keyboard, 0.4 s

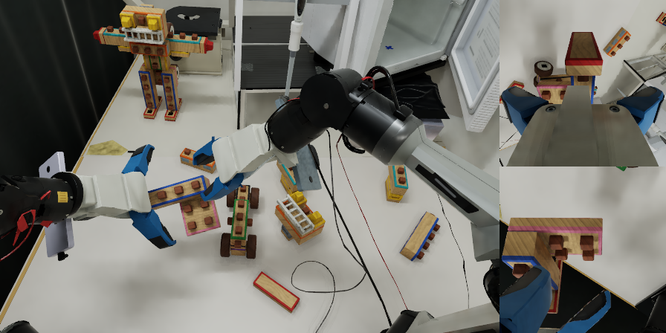R -54 467 383, -54 80 25, 28 45 -85, 47. L -134 513 374, 39 75 54, -29 -45 84, 29. Camera 705, 4 75 66, 100 -5 0

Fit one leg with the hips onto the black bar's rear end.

L> x29
